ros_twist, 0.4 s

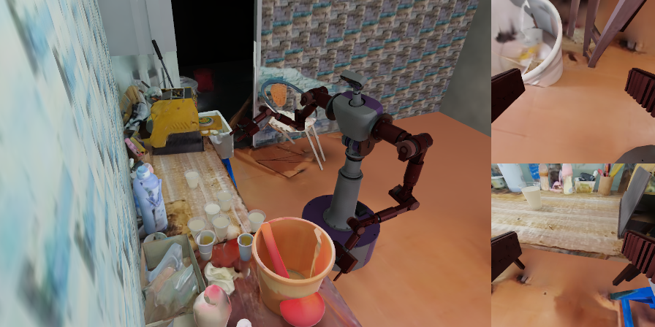R 564 -564 148, 91 0 -40, -1 -100 0, 92. L 523 394 -263, 59 -1 -81, -1 -100 1, 92. Base. Head 0 38. Camera 1506 1115 1240, -43 -70 -56, -85 52 0

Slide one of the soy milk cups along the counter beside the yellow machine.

right_twist: {linear: {x: 0.000, y: 0.000, z: 0.000}, angular: {x: 0.00, y: 0.00, z: 0.00}}
right_gripper: {position: 0.092}
left_twist: {linear: {x: 0.000, y: 0.000, z: 0.000}, angular: {x: 0.00, y: 0.00, z: 0.00}}
left_gripper: {position: 0.092}
cmd_vel: {linear: {x: 0.025, y: 0.042}, angular: {z: 0.088}}
head: {pan: 0.00, tilt: 0.00}
